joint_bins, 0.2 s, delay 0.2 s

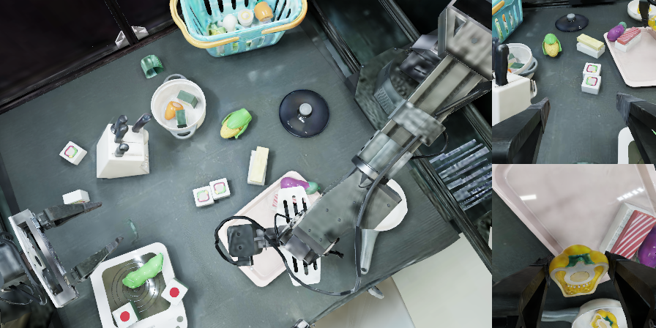R joints 20 16 11 0 63 43, -145 -96 78, 1 -1 -100, 93 -38 1, 45. L joints -1 -38 79 -15 -26 14, 26 176 164, 9 -95 -29, -100 -8 -4, 60. Camera -112 -10 700, 21 -11 -97, -49 -87 0

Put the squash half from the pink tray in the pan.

135 120 140 128 124 135 0 128 128 128 128 128 128 255
